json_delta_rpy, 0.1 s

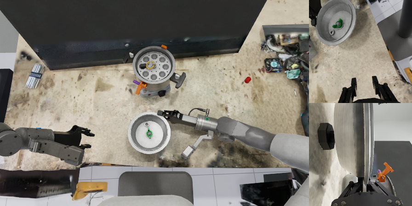R 390 -17 65, 26 97 0, 1 0 100, 5. L 281 220 114, 13 -57 -81, -89 30 -35, 33. Camera 146 0 849, 34 0 -94, 0 -100 0

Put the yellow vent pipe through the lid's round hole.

{"right": {"grip": 0.00}, "left": {"position": {"x": -0.9, "y": 4.7, "z": -1.1}, "rotation": {"roll": -0.5, "pitch": 0.4, "yaw": 1.5}, "grip": 0.44}}
